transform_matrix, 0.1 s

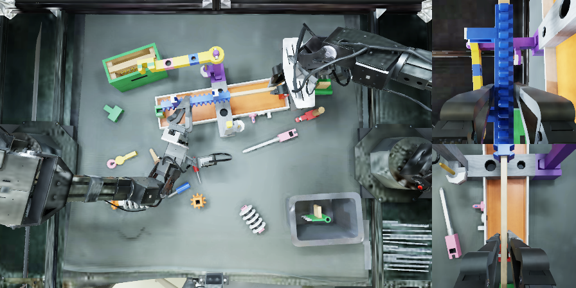R 176 -140 91, -7 25 -97, 99 17 -2, 8. L 141 66 92, 94 -35 -1, -1 1 -100, 22. Camera -5 -7 717, 7 1 -100, 1 -100 0
right matrix: -0.156 0.986 -0.066 0.176 0.953 0.168 0.252 -0.140 0.260 -0.023 -0.965 0.091; gripper: 0.008
left matrix: -0.348 -0.005 0.937 0.141 -0.937 0.010 -0.348 0.066 -0.008 -1.000 -0.009 0.092; gripper: 0.022

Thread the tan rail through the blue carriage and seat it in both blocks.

right matrix: -0.159 0.986 -0.056 0.175 0.951 0.169 0.258 -0.132 0.264 -0.012 -0.965 0.094; gripper: 0.000
left matrix: -0.349 -0.004 0.937 0.141 -0.937 0.012 -0.349 0.066 -0.009 -1.000 -0.008 0.092; gripper: 0.000
